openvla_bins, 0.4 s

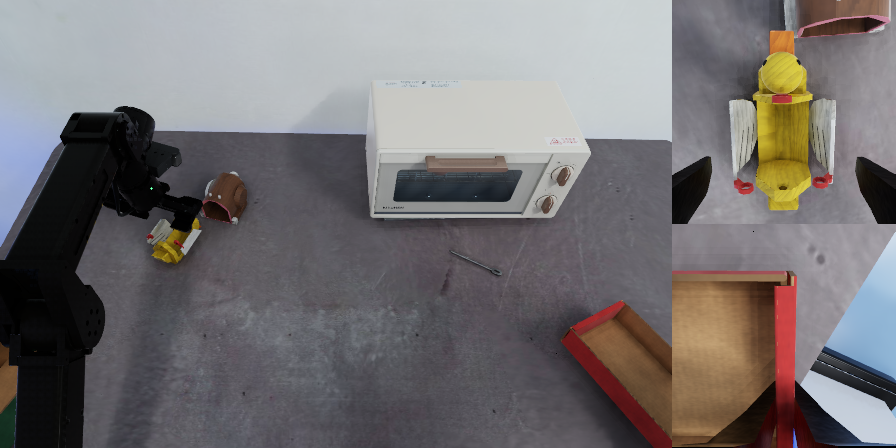R 509 314 611, -5 65 76, 45 69 -56, 8. L -304 -4 834, 5 47 88, 94 28 -21, 87. Camera 739, 1 -62 -79

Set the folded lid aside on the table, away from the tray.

137 141 141 129 133 134 0 128 128 128 128 128 128 255
